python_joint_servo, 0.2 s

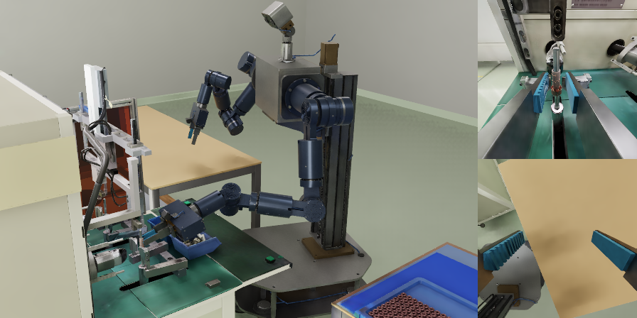R joints 120 -68 60 134 34 -128 -129, 379 -423 120, 30 2 -95, 0 -100 -2, 92. L joints -91 -76 106 -100 42 41 -58, 692 551 141, 92 28 -27, 29 -96 0, 23. Torso joints 491. Base. Camera 797 2010 917, -24 -91 -34, -97 26 0
right.servo_j([2.098, -1.184, 1.056, 2.336, 0.597, -2.241, -2.257])
right.gripper.move(0.092)
left.servo_j([-1.593, -1.334, 1.844, -1.751, 0.729, 0.719, -1.011])
left.gripper.move(0.023)
torso.move(0.491)
base.move(0.000, 0.000, 0.000)

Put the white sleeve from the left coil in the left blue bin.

left.servo_j([-1.608, -1.335, 1.840, -1.724, 0.729, 0.706, -1.017])
left.gripper.move(0.021)
base.move(0.000, 0.000, -0.001)
